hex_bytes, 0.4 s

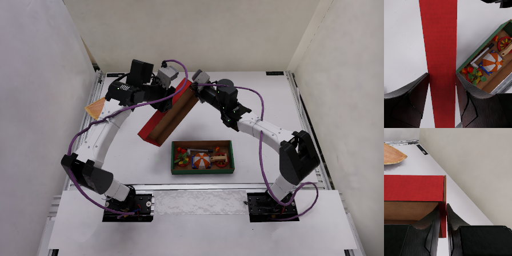R -8 664 597, -72 4 69, 63 -37 68, 9. L -107 666 512, 51 69 51, 71 -1 -70, 42. Camera 937, -1 86 51, 100 1 0

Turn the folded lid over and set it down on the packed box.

7F98058027FC804802AE580F7DF7F483780D815A46
